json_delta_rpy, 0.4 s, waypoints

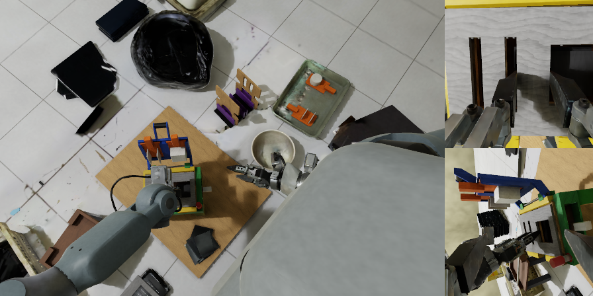R 243 -136 303, 83 38 -40, -37 -17 -91, 78. L 380 36 184, 24 -15 -96, -69 -72 -6, 30. Camera 123 51 1200, 21 -23 -95, -75 -67 0

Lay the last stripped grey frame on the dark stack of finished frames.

{"right": {"position": {"x": 0.0, "y": -0.2, "z": -0.1}}, "left": {"position": {"x": 11.7, "y": 15.0, "z": 23.9}, "rotation": {"roll": 0.4, "pitch": -0.1, "yaw": 0.0}, "grip": 0.00}}
